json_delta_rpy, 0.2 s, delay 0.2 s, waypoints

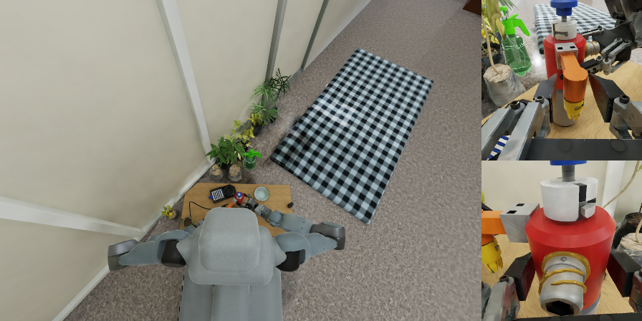R 336 -15 226, 50 82 -26, 85 -52 0, 68. L 264 39 262, 64 -73 -26, -75 -66 0, 36. Camera -4 -20 1557, 42 -1 -91, 2 -100 2

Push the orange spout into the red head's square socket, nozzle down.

{"right": {"position": {"x": -0.1, "y": 0.1, "z": 0.1}, "rotation": {"roll": 0.0, "pitch": -0.2, "yaw": 0.3}, "grip": 0.27}, "left": {"position": {"x": -16.8, "y": 19.4, "z": 7.0}, "rotation": {"roll": -0.1, "pitch": -0.1, "yaw": 0.2}, "grip": 0.36}}
